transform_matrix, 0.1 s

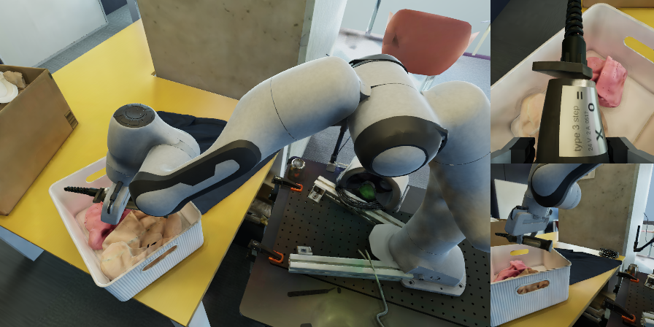R 744 231 230, 33 13 -93, 28 -96 -4, 52. Camera 312 503 841, 24 -60 -76, -93 -37 0
matrix: 0.900 0.279 0.335 0.744 0.247 -0.960 0.135 0.231 0.359 -0.038 -0.933 0.230; gripper: 0.052

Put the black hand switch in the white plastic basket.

matrix: 0.902 0.266 0.340 0.753 0.245 -0.964 0.103 0.235 0.355 -0.009 -0.935 0.184; gripper: 0.042
